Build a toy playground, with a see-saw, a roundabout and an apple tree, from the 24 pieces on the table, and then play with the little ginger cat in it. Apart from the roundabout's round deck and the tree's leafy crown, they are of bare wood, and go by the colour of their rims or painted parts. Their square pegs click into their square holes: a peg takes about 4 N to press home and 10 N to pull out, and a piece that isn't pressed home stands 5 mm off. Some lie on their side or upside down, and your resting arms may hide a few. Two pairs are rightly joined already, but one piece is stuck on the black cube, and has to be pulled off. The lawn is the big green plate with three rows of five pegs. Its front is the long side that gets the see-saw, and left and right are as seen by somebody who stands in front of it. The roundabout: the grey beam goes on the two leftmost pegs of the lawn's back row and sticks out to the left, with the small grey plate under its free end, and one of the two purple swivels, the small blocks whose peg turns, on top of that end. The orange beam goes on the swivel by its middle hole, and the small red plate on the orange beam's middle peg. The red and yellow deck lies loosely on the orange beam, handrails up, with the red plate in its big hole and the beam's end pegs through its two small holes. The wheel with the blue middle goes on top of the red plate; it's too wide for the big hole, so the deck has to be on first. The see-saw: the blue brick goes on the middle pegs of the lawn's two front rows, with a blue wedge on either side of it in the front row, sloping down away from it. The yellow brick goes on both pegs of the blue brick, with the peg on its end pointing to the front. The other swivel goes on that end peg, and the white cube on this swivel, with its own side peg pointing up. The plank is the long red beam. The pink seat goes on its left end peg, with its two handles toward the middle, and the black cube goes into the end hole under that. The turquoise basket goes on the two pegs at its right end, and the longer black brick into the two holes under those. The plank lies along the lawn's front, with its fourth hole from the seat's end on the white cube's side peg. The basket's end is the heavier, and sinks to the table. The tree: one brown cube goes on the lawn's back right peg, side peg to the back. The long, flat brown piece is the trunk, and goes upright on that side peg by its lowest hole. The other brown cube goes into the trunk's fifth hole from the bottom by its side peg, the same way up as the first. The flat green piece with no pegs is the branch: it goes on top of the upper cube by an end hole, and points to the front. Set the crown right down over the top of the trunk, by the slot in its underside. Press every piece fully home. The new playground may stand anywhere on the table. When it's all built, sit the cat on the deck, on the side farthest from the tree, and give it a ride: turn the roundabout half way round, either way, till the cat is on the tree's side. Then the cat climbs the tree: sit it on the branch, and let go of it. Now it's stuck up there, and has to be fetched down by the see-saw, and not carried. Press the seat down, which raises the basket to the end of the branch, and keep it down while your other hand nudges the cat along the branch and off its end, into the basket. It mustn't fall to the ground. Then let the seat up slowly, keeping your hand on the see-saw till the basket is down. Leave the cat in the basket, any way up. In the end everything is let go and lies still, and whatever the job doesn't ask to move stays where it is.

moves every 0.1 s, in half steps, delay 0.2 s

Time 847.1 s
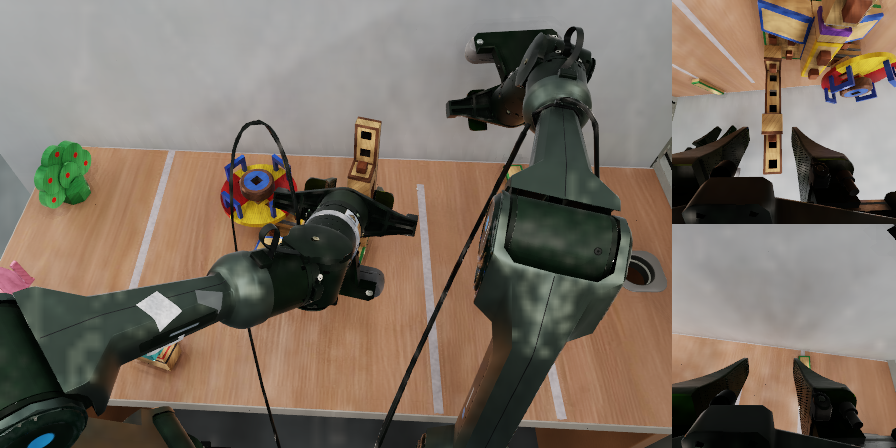C555 R564639398497584554600499507053 L511632361519553583403498523053

R561572487494502502500
R555572487494502502500
R547566488494504502500
R530546490496504502500
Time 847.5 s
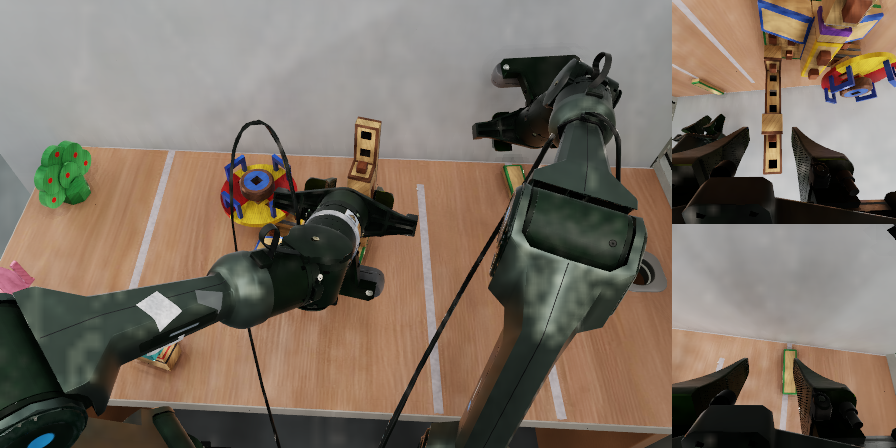C555 R575649397498585552600499507053 L511632361519553583403498523053

R520542493
R516540497
R514542497496502504500
R512538495496502504500
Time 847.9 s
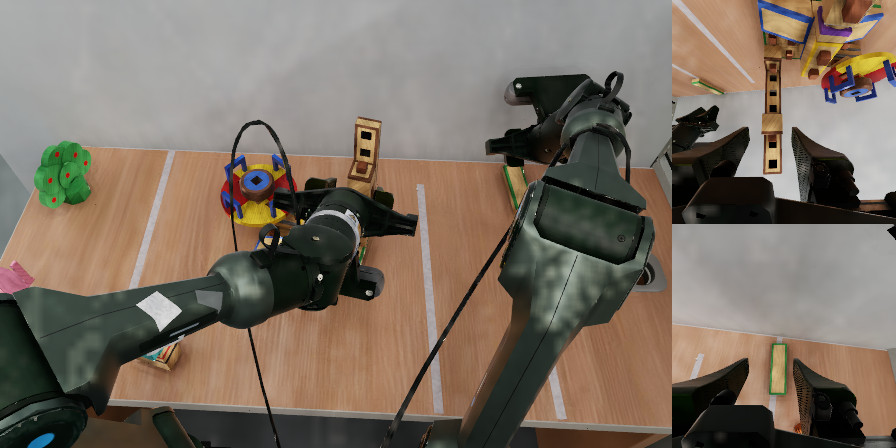C555 R580655397498586552600498507053 L511632361519553583403498523053

R506532498
R502524504
R498524506
R496522506
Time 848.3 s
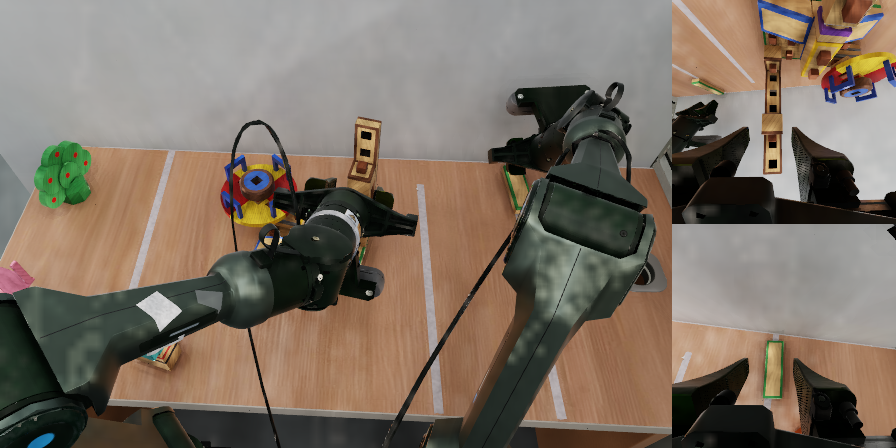C555 R581660397498586550600499507053 L511632361519553583403498523053

R496520508
R496518508
R496512506
R496504504
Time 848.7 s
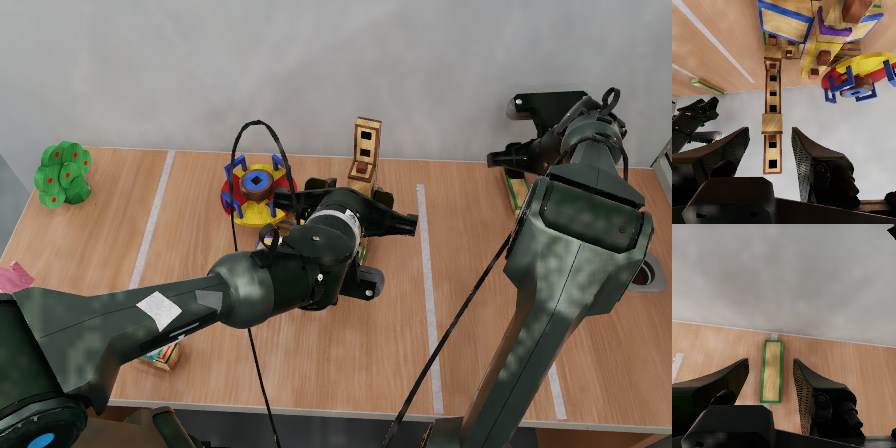C555 R582663397498587550600499506053 L511632361519553583403498523053

R496500504
R496500504
R496500504
R496500502
hold
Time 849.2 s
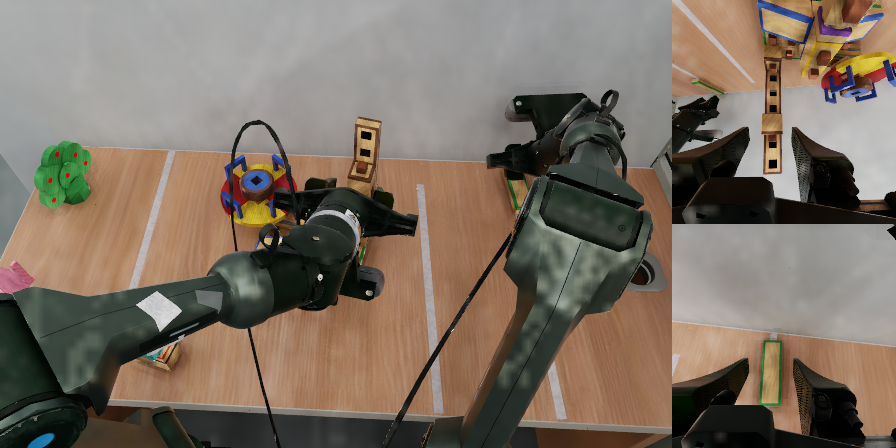C555 R582664398498587550600499505053 L511632361519553583403498523053

hold
hold
hold
hold
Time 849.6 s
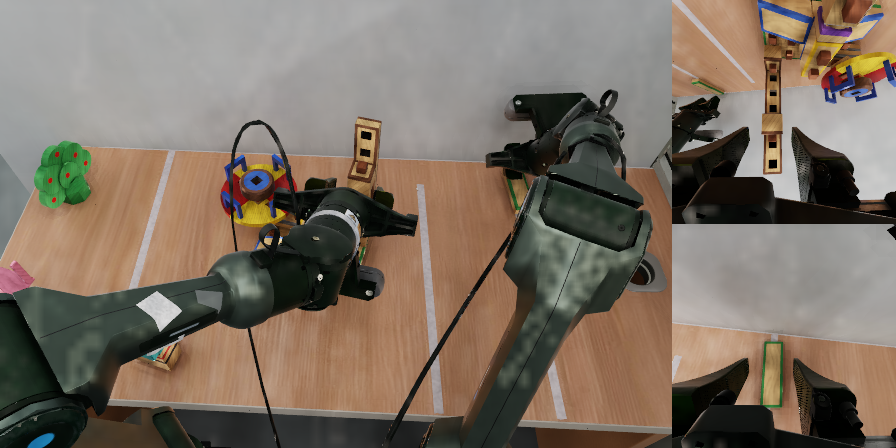C555 R581664398497586550600500505053 L511632361519553583403498523053

R498516506
R499526514
R499528514
R499524514
R501518514
R501514514
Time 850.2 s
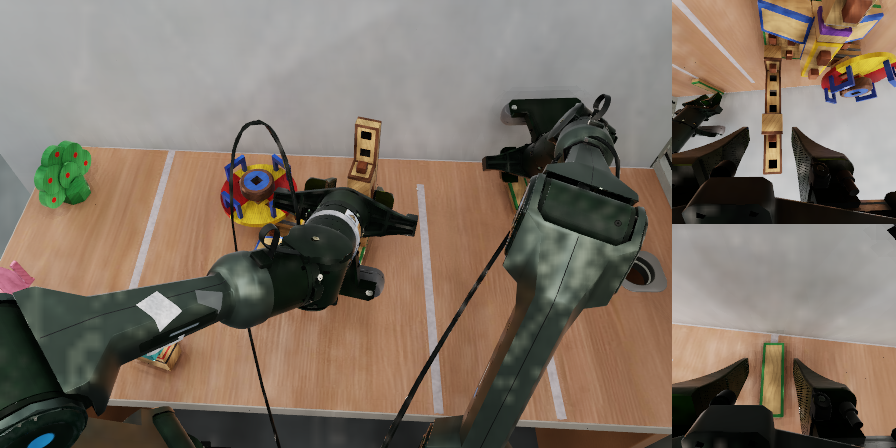C555 R581668400497587549600500505053 L511632361519553583403498523053

R501514514
R501510510
R501510510
R501510510
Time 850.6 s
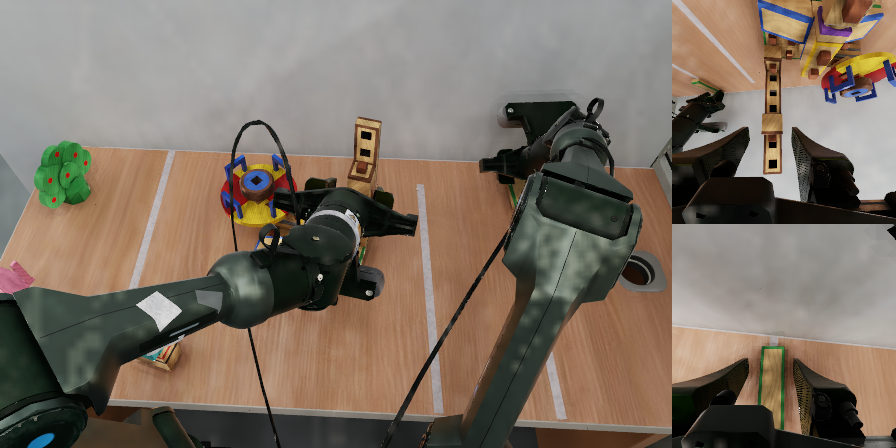C555 R581671401497587550600500505053 L511632361519553583403498523053

R501508510
R500504506
hold
R502498502500500500460
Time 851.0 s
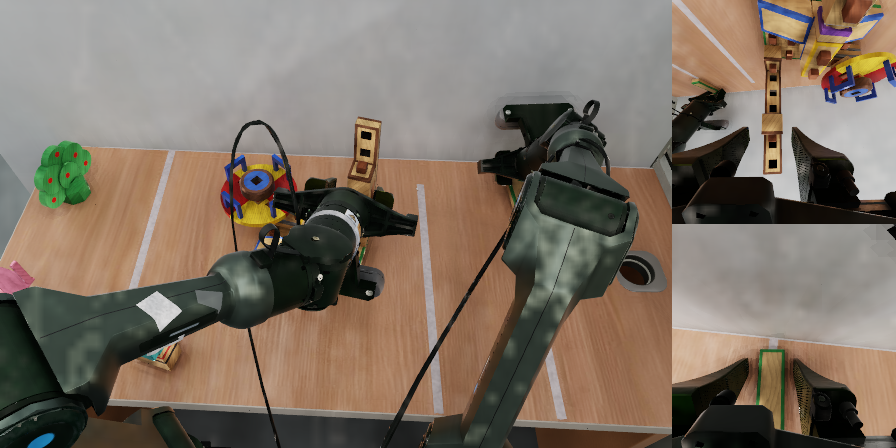C555 R581673402497587550600500505053 L511632361519553583403498523053

R502498502500500500460
R500498502500500500460
R500500500500500500470
R500498500500500500470
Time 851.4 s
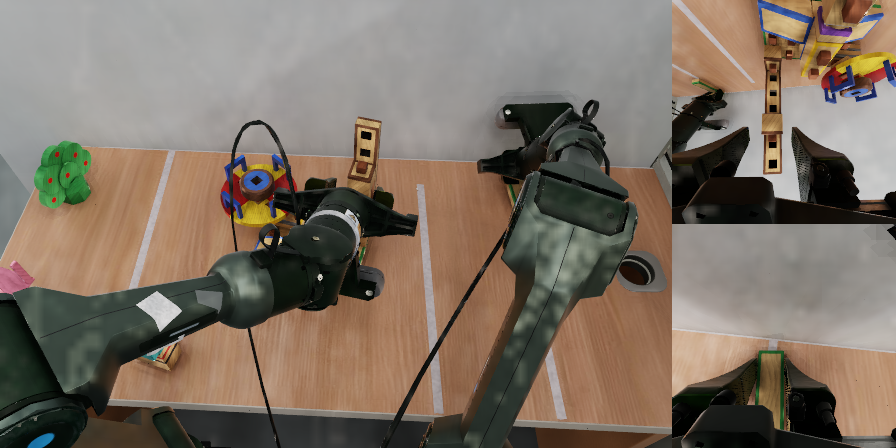C555 R581673403497587550600500505030 L511632361519553583403498523053

R500500498500500500470
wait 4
R500482498 L490486503498496498500
R498464496 L480470507498490496500
R485448489 L466466508496482492500
R477436483498498500490 L452466509493474488500
